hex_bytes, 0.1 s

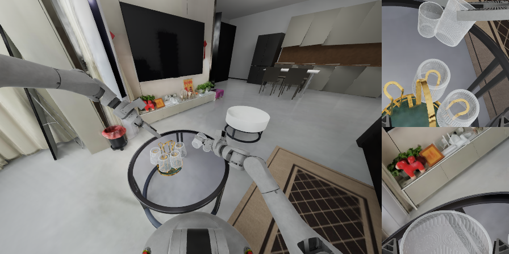R 72 484 610, -40 35 85, 86 47 21, 86. L -208 380 529, 60 79 12, 48 -24 -84, 97. Base. Camera 696, 0 54 84, 100 1 0

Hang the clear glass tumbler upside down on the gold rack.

8467917978BF84A8AE6A287486783973F8BF70A2F4800800800
